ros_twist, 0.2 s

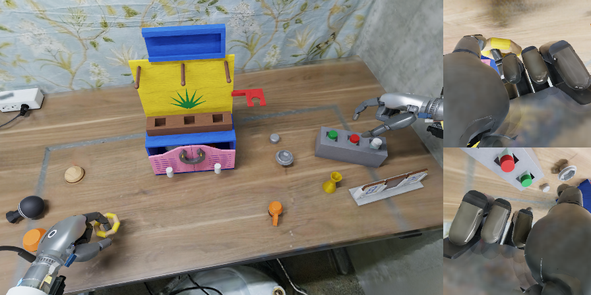R 524 -461 176, 0 51 -86, -99 15 9, 52, tips -58 -130 237, -58 -196 238, -22 -139 139, -2 -145 134, 13 -153 127. L 403 254 74, 15 -47 -87, 95 31 0, 10, tips -47 160 214, -49 182 215, -21 150 135, -3 156 126, 14 163 110. Camera 108 26 793, 57 -12 -82, -20 -98 0

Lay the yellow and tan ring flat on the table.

right_twist: {linear: {x: 0.037, y: -0.065, z: -0.072}, angular: {x: -0.45, y: -0.06, z: 0.00}}
right_gripper: {position: 0.055}
right_thumb: {thumb_x: 0.000, thumb_y: 0.000, thumb_z: 0.000}
right_index: {index_x: 0.000, index_y: 0.000, index_z: 0.000}
right_middle: {middle_x: 0.000, middle_y: 0.000, middle_z: 0.000}
right_ring: {ring_x: 0.000, ring_y: 0.000, ring_z: 0.000}
right_little: {little_x: 0.000, little_y: 0.000, little_z: 0.000}
left_twist: {linear: {x: -0.027, y: 0.076, z: -0.073}, angular: {x: 0.00, y: -0.04, z: 0.01}}
left_gripper: {position: 0.000}
left_thumb: {thumb_x: 0.000, thumb_y: 0.000, thumb_z: 0.000}
left_index: {index_x: 0.000, index_y: 0.000, index_z: 0.000}
left_middle: {middle_x: 0.000, middle_y: 0.000, middle_z: 0.000}
left_ring: {ring_x: 0.000, ring_y: 0.000, ring_z: 0.000}
left_little: {little_x: 0.000, little_y: 0.000, little_z: 0.000}
